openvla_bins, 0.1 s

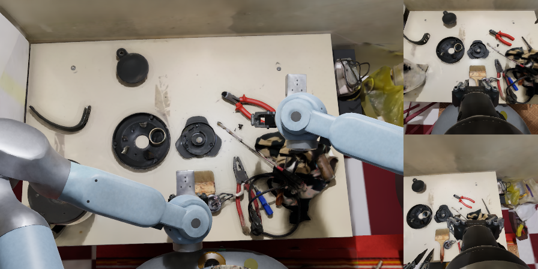R 188 -32 1225, 1 0 100, 100 2 -1, 103. L -33 156 1265, -1 -3 100, 100 -4 1, 33. Camera 1343, 0 -27 -96

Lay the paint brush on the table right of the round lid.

128 128 128 128 128 128 255 130 131 128 129 127 127 81
